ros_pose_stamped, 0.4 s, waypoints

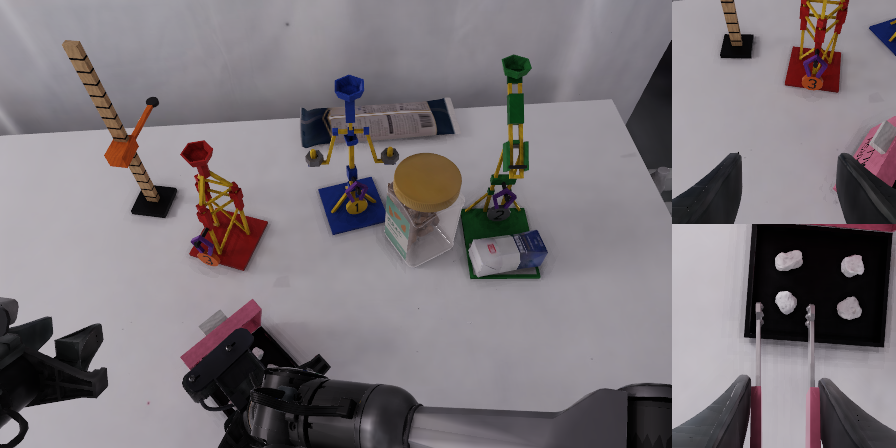R 179 109 78, 25 25 -94, 69 -73 -1, 35. L 233 293 213, 78 -15 -61, -19 -98 0, 47. Camera 3 5 707, 58 1 -82, -4 -100 -4
right_pose: {position: {x: 0.1790, y: 0.1088, z: 0.0776}, orientation: {x: -0.914, y: -0.364, z: -0.166, w: 0.070}}
right_gripper: {position: 0.0351}
left_pose: {position: {x: 0.2330, y: 0.2927, z: 0.2130}, orientation: {x: 0.893, y: -0.086, z: 0.440, w: 0.043}}
left_gripper: {position: 0.0470}

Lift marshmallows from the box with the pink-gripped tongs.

right_pose: {position: {x: 0.1819, y: 0.1123, z: 0.0716}, orientation: {x: -0.917, y: -0.358, z: -0.162, w: 0.070}}
right_gripper: {position: 0.0331}
left_gripper: {position: 0.0476}
